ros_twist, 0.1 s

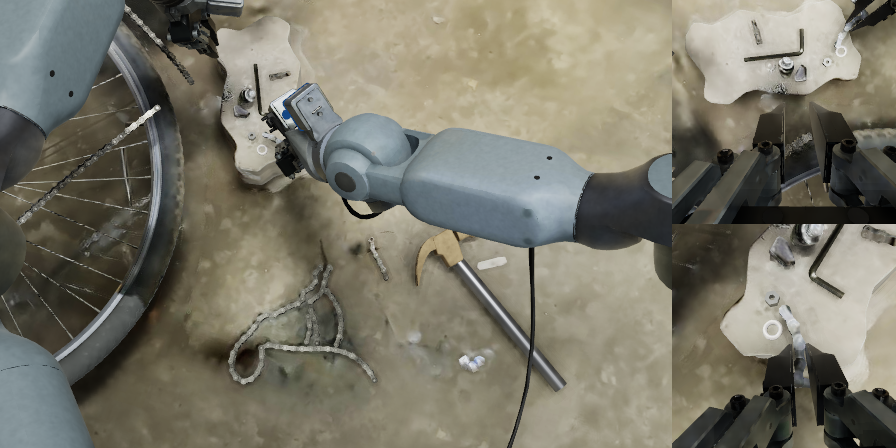R 524 116 123, 36 35 -86, 60 -80 -7, 10. L 611 193 268, -5 -20 -98, -100 3 5, 16. Camera 130 62 1264, 23 -1 -97, -6 -100 0

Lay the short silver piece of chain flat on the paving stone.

right_twist: {linear: {x: 0.051, y: 0.015, z: -0.033}, angular: {x: -0.02, y: 0.00, z: -0.06}}
right_gripper: {position: 0.000}
left_twist: {linear: {x: 0.000, y: 0.000, z: 0.000}, angular: {x: 0.00, y: 0.00, z: 0.00}}
left_gripper: {position: 0.016}
